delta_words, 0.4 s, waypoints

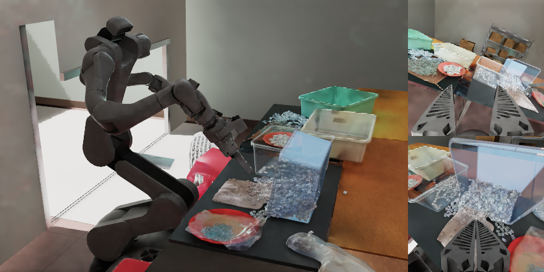R 167 699 1555, 59 79 14, 18 4 -98, 0. L 65 648 2080, 87 35 -35, -23 -33 -91, 119. Camera 827, 0 34 94, 100 0 0

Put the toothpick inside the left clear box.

R right 60 up 82 away 140 tipaway 3 cw 12
